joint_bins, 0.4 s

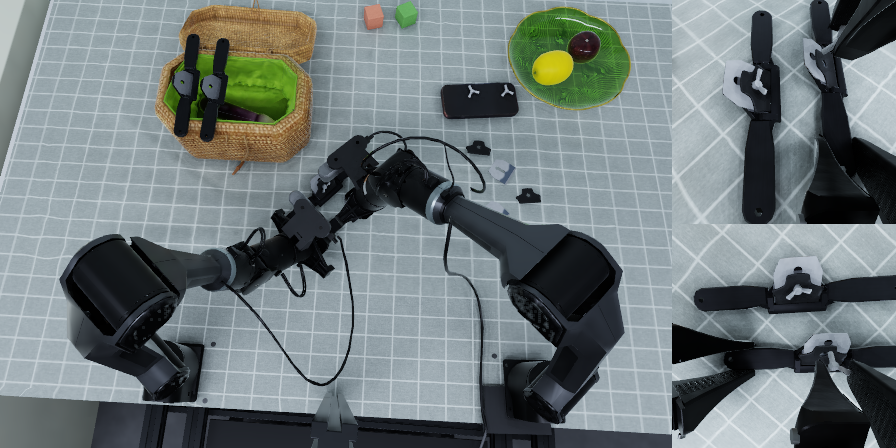R joints 43 113 -75 -1 42 0, 306 -3 51, 21 17 -96, 68 -73 2, 22. L joints -41 99 -23 5 -26 -2, 249 64 14, 48 -50 -72, -72 -69 0, 24. Camera -4 32 878, 30 1 -95, 5 -100 0

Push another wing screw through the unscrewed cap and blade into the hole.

128 128 128 128 128 128 42 128 128 128 128 128 128 1
